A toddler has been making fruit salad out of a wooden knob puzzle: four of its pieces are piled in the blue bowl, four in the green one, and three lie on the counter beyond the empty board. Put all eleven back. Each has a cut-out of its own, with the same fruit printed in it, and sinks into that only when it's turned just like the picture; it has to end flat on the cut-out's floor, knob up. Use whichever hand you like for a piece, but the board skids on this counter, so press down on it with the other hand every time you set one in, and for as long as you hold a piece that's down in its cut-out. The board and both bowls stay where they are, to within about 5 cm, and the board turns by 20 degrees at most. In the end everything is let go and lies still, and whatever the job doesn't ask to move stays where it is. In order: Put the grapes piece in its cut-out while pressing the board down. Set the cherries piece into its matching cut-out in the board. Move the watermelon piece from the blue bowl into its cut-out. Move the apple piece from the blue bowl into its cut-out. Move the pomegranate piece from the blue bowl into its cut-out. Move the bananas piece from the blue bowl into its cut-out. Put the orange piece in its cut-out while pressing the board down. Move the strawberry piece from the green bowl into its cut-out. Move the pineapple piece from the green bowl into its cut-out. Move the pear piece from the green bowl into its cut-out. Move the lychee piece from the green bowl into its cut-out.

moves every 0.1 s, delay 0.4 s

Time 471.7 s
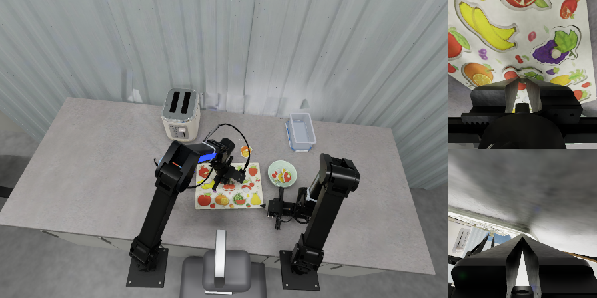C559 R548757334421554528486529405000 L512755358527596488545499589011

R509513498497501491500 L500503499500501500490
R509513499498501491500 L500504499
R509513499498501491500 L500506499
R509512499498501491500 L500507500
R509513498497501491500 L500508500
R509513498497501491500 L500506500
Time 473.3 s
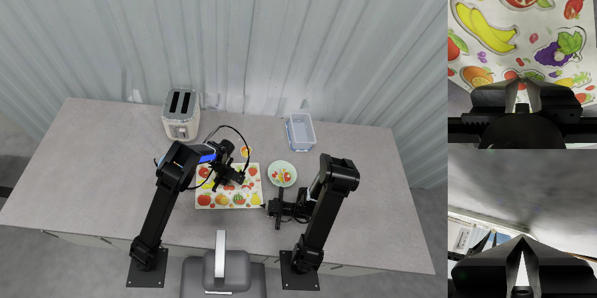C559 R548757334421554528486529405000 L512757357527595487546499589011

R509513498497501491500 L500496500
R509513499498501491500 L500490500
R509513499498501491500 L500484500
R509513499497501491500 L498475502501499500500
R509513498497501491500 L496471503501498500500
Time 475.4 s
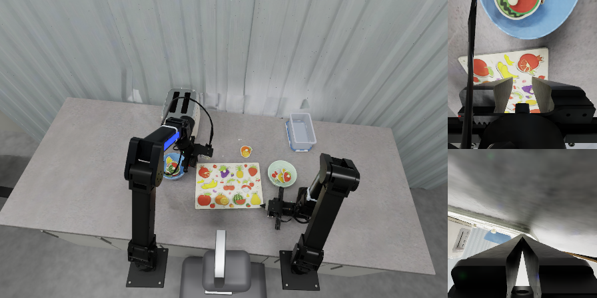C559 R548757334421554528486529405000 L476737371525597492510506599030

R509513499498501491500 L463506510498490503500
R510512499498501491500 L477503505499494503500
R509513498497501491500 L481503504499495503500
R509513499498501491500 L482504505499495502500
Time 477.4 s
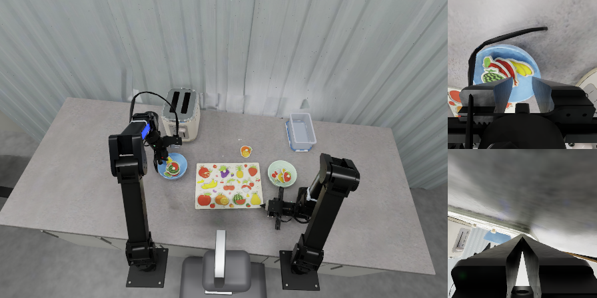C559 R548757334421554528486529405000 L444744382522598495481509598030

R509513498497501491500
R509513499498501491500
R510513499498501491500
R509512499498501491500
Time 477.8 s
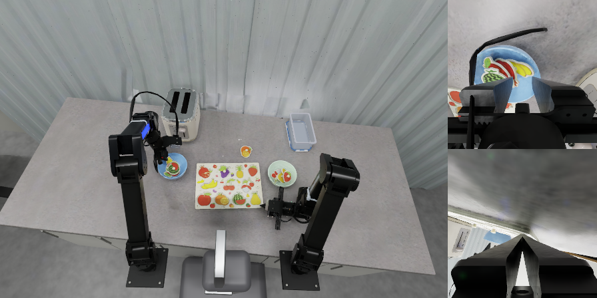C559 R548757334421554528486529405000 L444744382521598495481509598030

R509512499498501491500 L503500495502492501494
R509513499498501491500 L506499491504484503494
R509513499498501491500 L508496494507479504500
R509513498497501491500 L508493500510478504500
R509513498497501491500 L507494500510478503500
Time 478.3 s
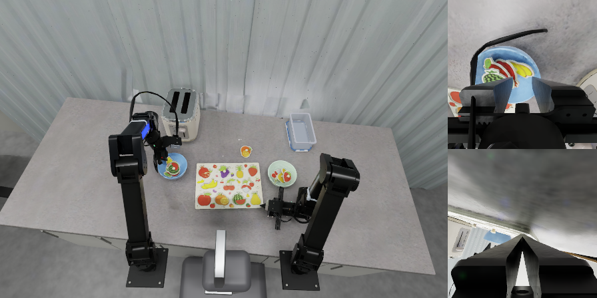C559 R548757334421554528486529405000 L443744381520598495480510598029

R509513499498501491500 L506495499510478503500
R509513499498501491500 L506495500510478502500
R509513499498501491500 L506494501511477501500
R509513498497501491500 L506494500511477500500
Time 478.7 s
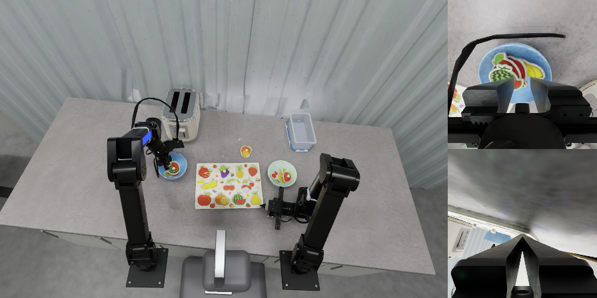C559 R548757334421554528486529405000 L446744376516599504458503591024

R509513498497501491500 L506494500512478500500
R509513499498501491500 L506494501512478499500
R509513499498501491500 L507494502512478498500
R509512499498501491500 L506495501513478498500
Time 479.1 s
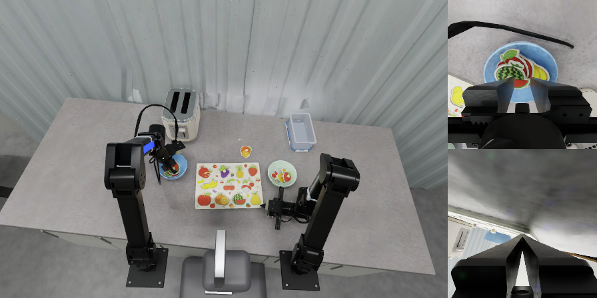C559 R548757334421554528486529405000 L448744373510598516436494577024

R509513498497501491500 L506496501513479497500
R509513498497501491500 L504495504510485498500
R509513499498501491500 L503496507508491499500
R509513499498501491500 L502499507506495499500
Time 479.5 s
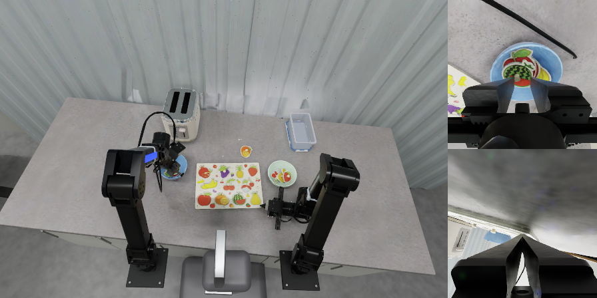C559 R548757334421554528486529405000 L450744370504596528419487557024

R509513499498501491500 L502502505505497499500
R509513498497501491500 L502502506505497499500
R509513498497501491500 L502503504504497500500
R509513499498501491500 L502501505503497500500
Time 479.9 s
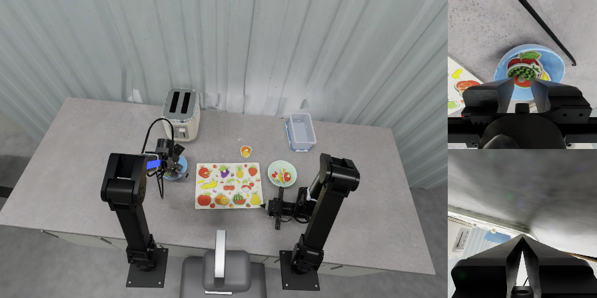C559 R548757334421554528486529405000 L452745369501594535411484543024

R509513499498501491500 L501498506503498500500
R509513499498501491500 L500497506503499500500
R509513498497501491500 L500496505503499500500
R509513498497501491500 L500496505503499500500
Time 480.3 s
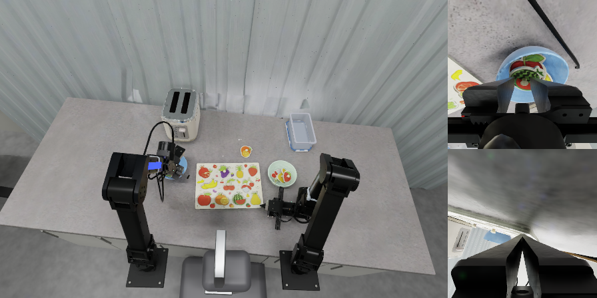C559 R548757334421554528486529405000 L453747368501593537410485541024

R509513499498501491500 L500496505503499500500
R509513499498501491500 L500497504
R509513499497501491500 L500498503
R509513498497501491500 L500498502
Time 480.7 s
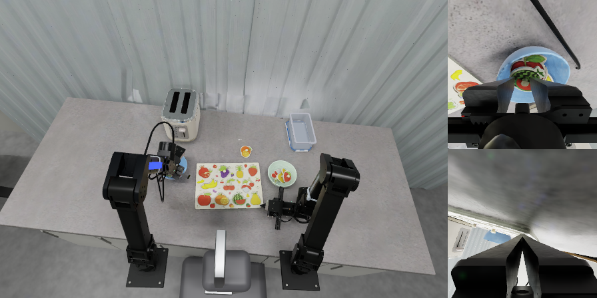C559 R548757334421554528486529405000 L453747369501593537410485540024

R509513499498501491500
R509513499498501490500
R509513499498501491500
R509513498497501491500
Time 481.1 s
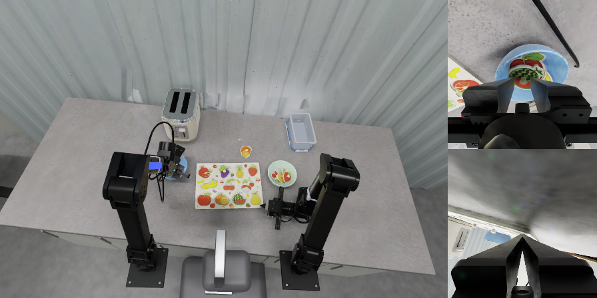C559 R548757334421554528486529405000 L453747370500592539409484539024

R509513499497501491500 L500500500500500500476
R509513499497501491500 L500500500500500500476
R509513499497501491500 L500500500500500500488
R510513499498501491500 L500500500500500500490
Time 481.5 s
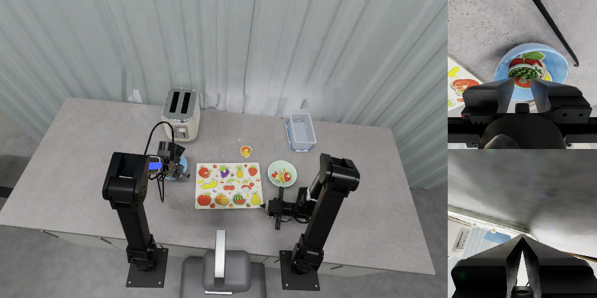C559 R548757334421554528486529405000 L453747370500592539409484539024

R510513499498501491500 L500500500500500500490
R509513499498501490500 L500500500500500500490
R509512499497501491500
R510513498497502491500
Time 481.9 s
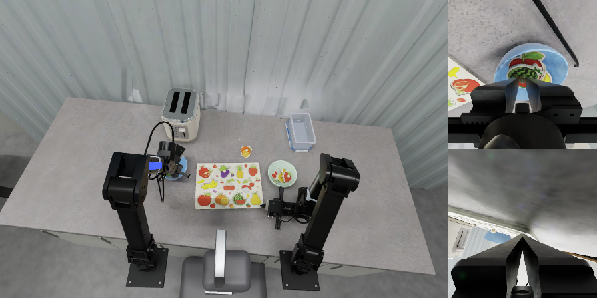C559 R548757334421554528487529405000 L453747370500592539409484539011

R509513498497501491500 L504492499
R509513499498501491500 L508485497
R509513499497501491500 L520484492498505501490
R509513499497501491500 L529488487496509502490
R509513499497501491500 L521495488496507502490
R509513499498501491500 L518499489495510503490
R509513499498501491500 L519500489493515505490
R509513499498501491500 L524501488492520505490
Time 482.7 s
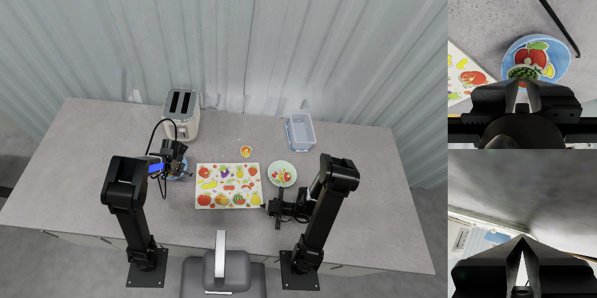C559 R548757334421554528487529405000 L458742369501592539411483542011

R509513498497501491500 L522503487491521505490
R509513498497501491500 L521505486491521504490
R509513498498501491500 L521505487492522503490
R509513499498501491500 L522506486492523502490
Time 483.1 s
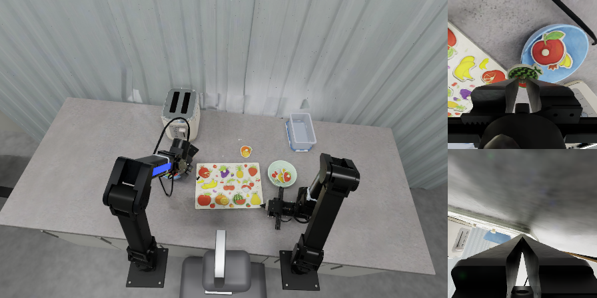C559 R548757334420554528487529405000 L466740366502594534419482556011

R509513499498501491500 L522505487492523502490
R509513499497501491500 L522505487492523502490
R509513498497501491500 L522506486492523501490
R509513499497501491500 L522507486492522501490
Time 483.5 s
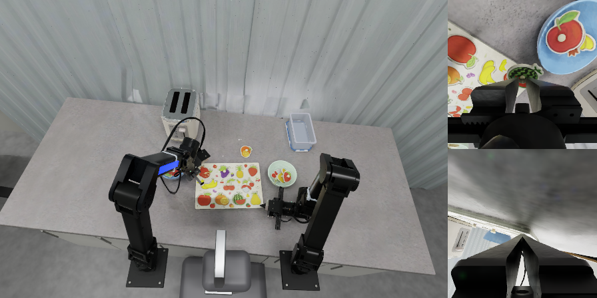C559 R548757334421554528487529405000 L474740363506597526437484576011

R509513499498501491500 L522507486492522500490
R509513499498501491500 L522506486492523500490
R510513499498501490500 L521507485492523499490
R509513498497501491500 L522507484492523498490
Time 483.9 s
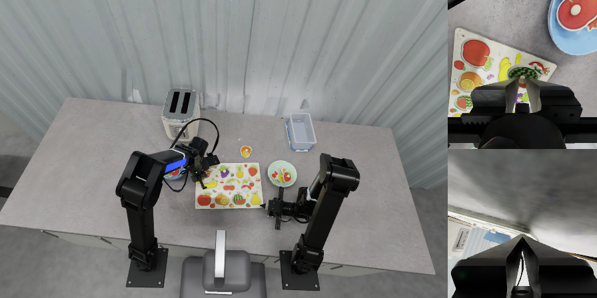C559 R548757334420554528487529405000 L482741360509598517460488591011

R509513498497501491500 L522507484493523498490
R509513499498501491500 L522507485493523497490
R509513499498501491500 L521508485493523497490
R509512499498501490500 L520508484493523496490
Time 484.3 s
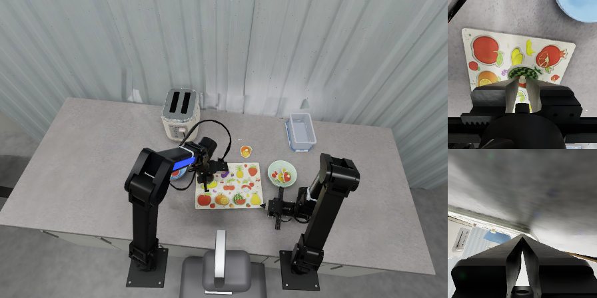C559 R548757334420554528487529405000 L490742357512599507486495599011

R509513498497501491500 L521508484493523496490
R509513498497502491500 L521508484493523495490
R509513499497502491500 L521508484493523495490
R509513499497501491500 L520509483493523495490
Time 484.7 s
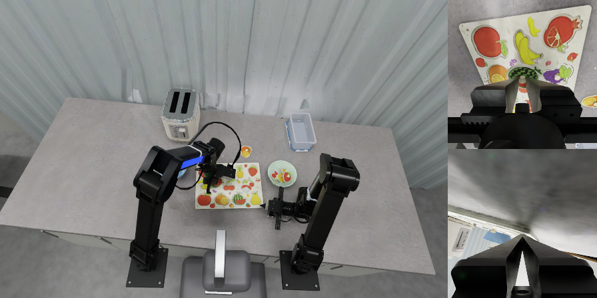C559 R548757334421554528487529405000 L499744354516599499513499599011

R509513499497501491500 L521509483493523494490
R509513498497501491500 L520509483493523493490
R509513499498501491500 L520509483493522493490
R509513499498501491500 L519510483494520494490
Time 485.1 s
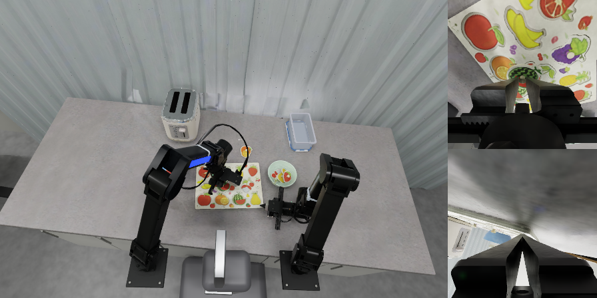C559 R548757334421554528486529405000 L507746351520597489539502592011

R509513499498501491500 L517510483494516494490
R509513498497501491500 L514509484495513495490
R509513498497501491500 L510507486495510496490
R509513499498501491500 L508507488495507498490
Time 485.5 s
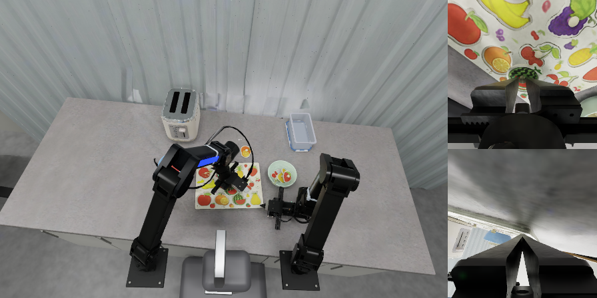C559 R548757334421554528486529405000 L515749348523595480562501578011

R509513499498501491500 L506508489495504499490
R509513498498501491500 L504508489495503499490
R509513498497501491500 L504508489496503499490
R509513498497501491500 L505507490496503499490
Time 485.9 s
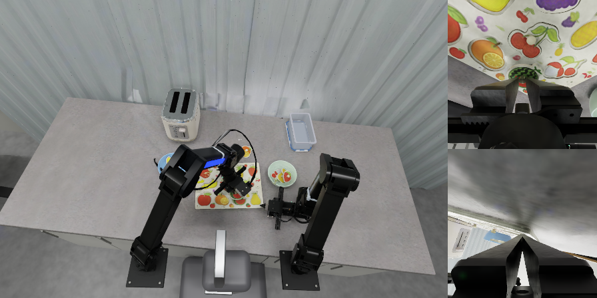C559 R548757334421554528486529405000 L520752345525594475573498569011

R509513499497501491500 L505507490496503499490
R509513499498501491500 L502505491496502499490
R509513498498501491500 L500504492496501499490
R509513498498501491500 L499503493496501500490
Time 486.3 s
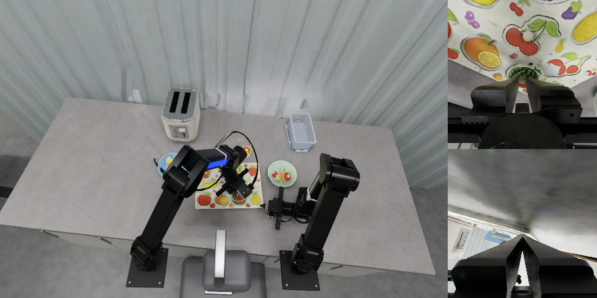C559 R548757334421554528486529405000 L522754344525593474575498566011

R509513498497501491500 L498503493496501500490
R509512499497501491500 L498503493496501500490
R509513499497501491500 L498503492496501500490
R509513498497501491500 L498502494497500500490
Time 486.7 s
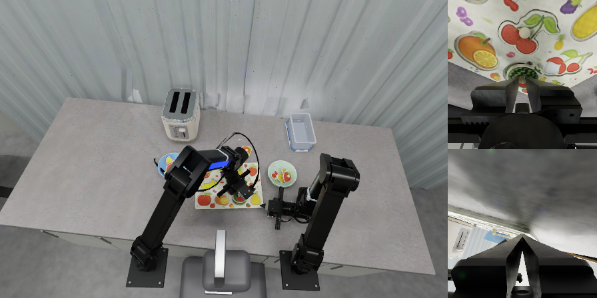C559 R548757334421554528486529405000 L524755343526593473576498565011

R509513498498501491500 L498501496
R509513499498501491500
R509512499498501491500
R509512499497501491500
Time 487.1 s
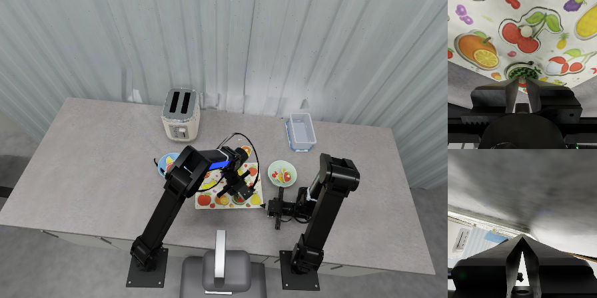C559 R548757334421554528486529405000 L523755342526592471577499564011

R509513499497501491500
R509513498497501491500 L500501500
R509513498498501491500 L500502500500501500490
R510513499498501491500 L500503500
R509512499498501491500 L500504499
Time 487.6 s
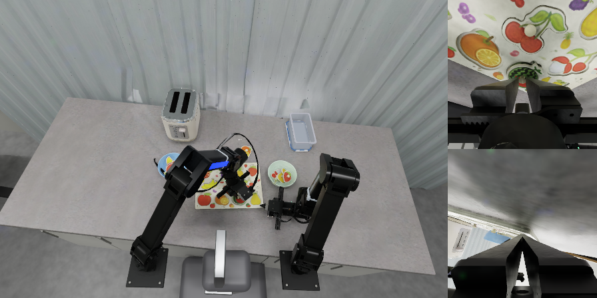C559 R548757334421554528486529405000 L523755342526592470576499564011

R509513498497501491500 L500505500
R509513499497501491500 L501507500
R509513498497501491500 L501505500
R509513498498501491500 L501502500
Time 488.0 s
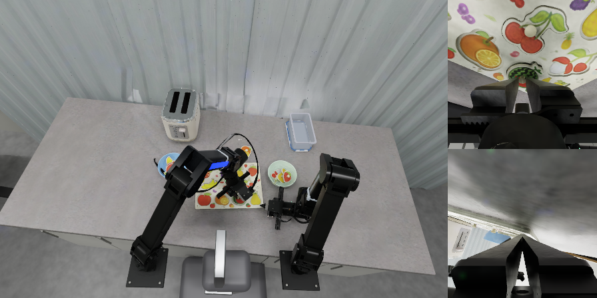C559 R548757334421554528486529405000 L523756341526592470577500564011

R509513499498501491500 L500502501
R509513499498501491500 L500502501
R509513499497501491500 L501502500
R509513498497501491500 L500502501
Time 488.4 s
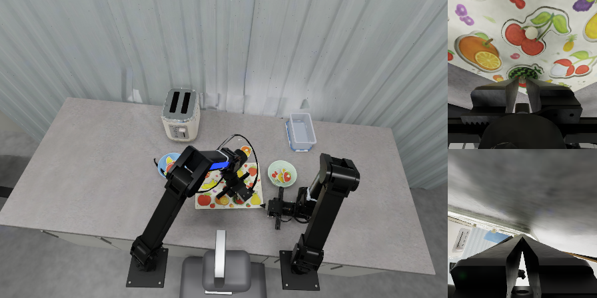C559 R548757334421554528486529405000 L523757341526592469577500564011

R509513498497501491500 L500502501
R509513499498501491500 L500502500
R509513499498501491500
R509512499498501491500
R509513498497501491500 L500502502
R509513498497501491500 L501502503
R509513498498501491500 L501502505
R509513499498501491500 L500502506
R509513499497501491500 L500501505
R509512499497501491500 L500501505
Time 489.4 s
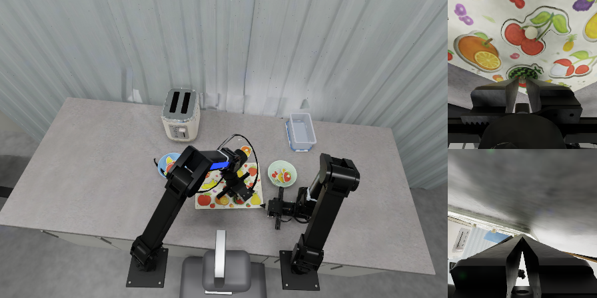C559 R548757334421554528486529405000 L523757341526591469577500564011

R509513498497501491500 L500501503
R509513498498501491500 L499502500
R510513499498501491500
R509513499498501491500
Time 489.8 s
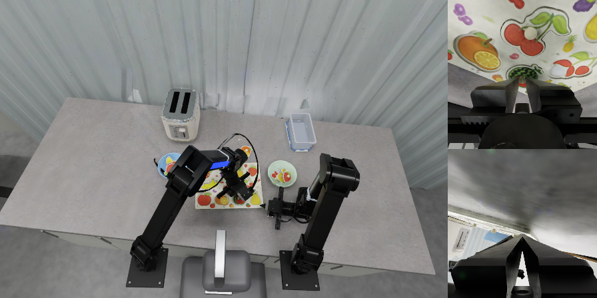C559 R548757334421554528486529405000 L523757341526591468577501564011

R509513498497501491500
R509512499497501491500
R509513498497501491500
R509513498497501491500
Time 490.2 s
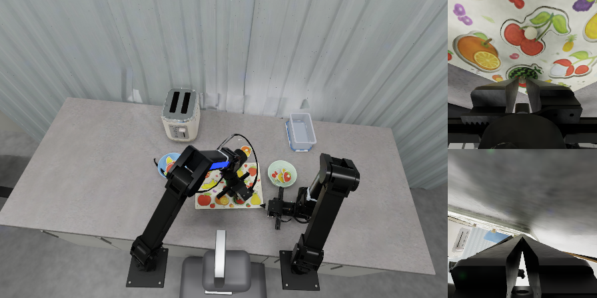C559 R548757334421554528486529405000 L523757341527591469577500564011

R509513499498501491500
R509513499498501491500
R509513499498501491500 L499498501
R509513498497501491500 L499494501
R509513498497501491500 L499495501
R509513498498501491500 L499496501
R509513499498501491500 L499497502
R509512499498501491500 L499498502
R509512498497501491500 L499500502
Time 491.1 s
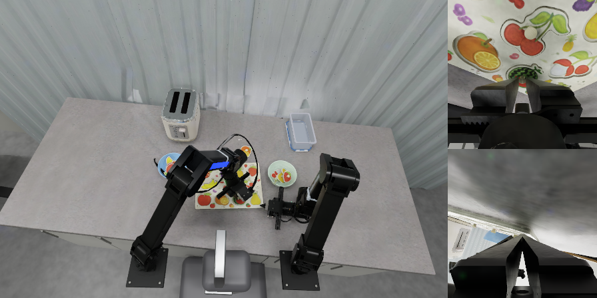C559 R548757334421554528486529405000 L523757341526591469577500564011

R509513498497501491500 L499502502
R509513498497501491500 L500502502
R509513498497501491500 L499502502
R509513499497501491500 L499502501
R509513498497501491500 L499501502
R509513498498501491500 L499501502
R509513498498501491500 L499502501
R509513499498501491500 L499502502
R509513499497501491500 L499501502
R509512499497501491500 L499501502
R509513498497501491500 L499502501501500502490
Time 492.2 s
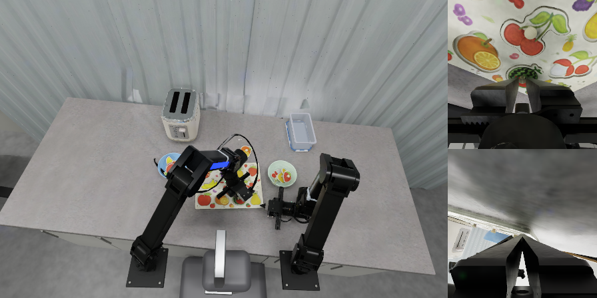C559 R548757334421554528486529405000 L523757341526591469577500564011

R509513498498501491500 L499502502
R509513498498501491500 L499502502501500503490
R510513499498501491500 L499501502
R509513499497501491500 L499501502
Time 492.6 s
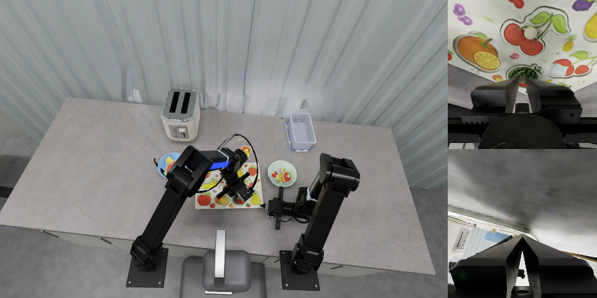C559 R548757334421554528486529405000 L523757341526591469577500564011

R509512498497501491500 L499501502
R509513498497501491500 L499501502
R509513498497501491500
R509513498497501491500
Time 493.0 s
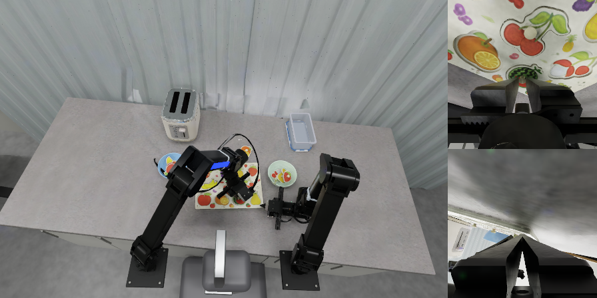C559 R548757334421554528487529405000 L523757341525591468577501564011

R509513498497501491500
R509513498497501491500
R509513498497501491500 L499500501501500501520
R509513498497501491500 L500499500500500501520
R509513498497501491500 L500497500500500501516
R509513499497501491500 L499495498
R509513499497501491500 L499489498
R510513498497501491500 L499482498
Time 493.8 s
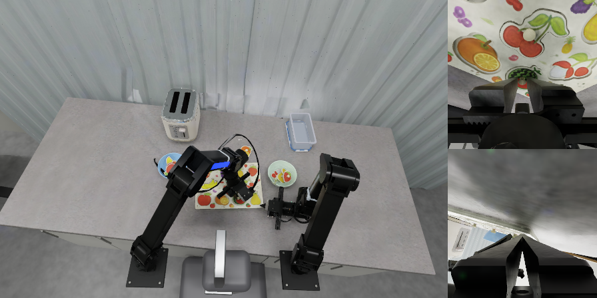C559 R548757334421554528487529405000 L523758342524592470577501564021

R509512498498501490500 L494474501498498501500
R509513498498501490500 L491470505499496500500
R509513498497501491500 L480472510498492502500
R509513499497502491500 L471475514498489503500
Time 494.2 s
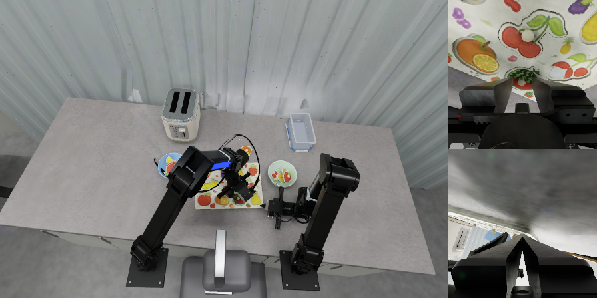C559 R548757334420554528486529405000 L523757342523593470577501563030

R509513498497502491500 L472480512498489503500
R509513498497501491500 L472483512498488504500
R509513499497501491500 L470484513498486504500
R509513498497501491500 L472486511498487504500
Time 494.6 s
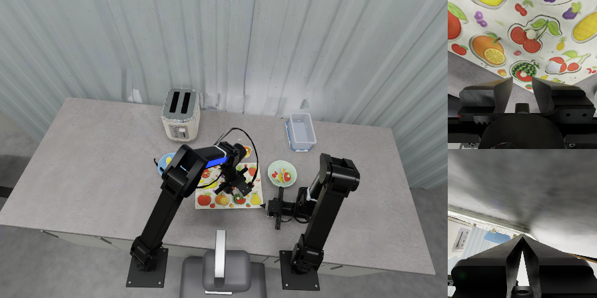C559 R548757334421554528487529405000 L519750345523593471574502567030

R509513499497501491500 L471487513499486503500
R509513499497501491500 L469488514499485503500
R509513498497501491500 L473488512499486503500
R509513498498501491500 L471489514499485503500
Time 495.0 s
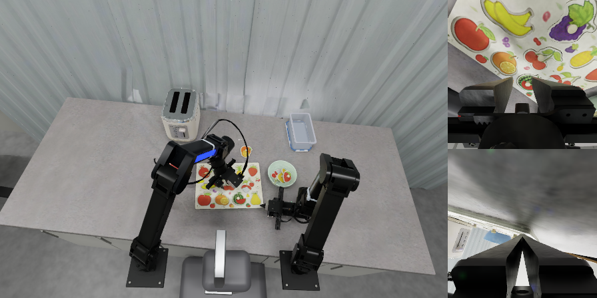C559 R548757334421554528486529405000 L508746351522594474562507578030

R509513498498501491500 L469490514499485503500
R509513499498501491500 L473490511499487502500
R509512499497501491500 L471491513499486502500
R509512499497501491500 L469491513499484502500
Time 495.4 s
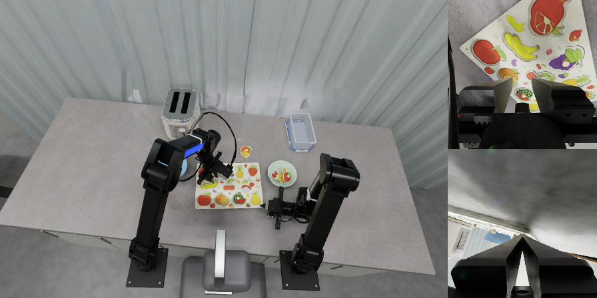C559 R548757334421554528486529405000 L497744357522595478548509587030

R509513498497501491500 L473492512499486502500
R509513498498501491500 L471492513499485502500
R509513499498501491500 L469492514499485502500
R509513499498501491500 L473493512499486501500
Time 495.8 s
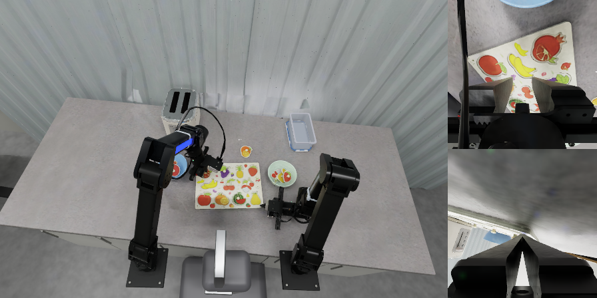C559 R548757334421554528486529405000 L486743362521596482532511594030

R509513498497501491500 L471495513499486501500
R509513498497501491500 L469497513498485501500
R509513499497501491500 L474497511498486501500
R509513498497501491500 L471498511499485501500
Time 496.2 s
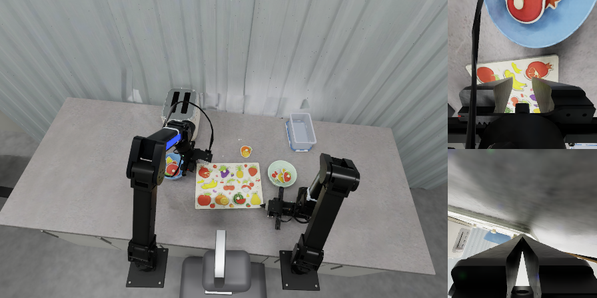C559 R548757334421554528486529405000 L474742368521597486514511598030

R509513498498501491500 L469498512499484501500
R509513498498501491500 L474498512499486500500
R509512499498501491500 L475498511499488500500
R509513499497501491500 L480498507499491500500
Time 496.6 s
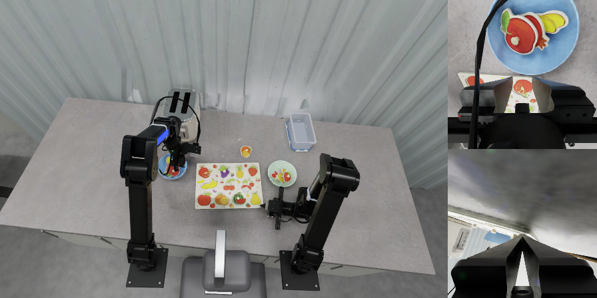C559 R548757334421554528486529405000 L463742373520597490496511599030

R509513498497501491500 L483498506499493500500
R509513498497501491500 L487498505499494499500
R509513498497501491500 L489498503499495499500
R509513498497501491500 L491498502499496499500
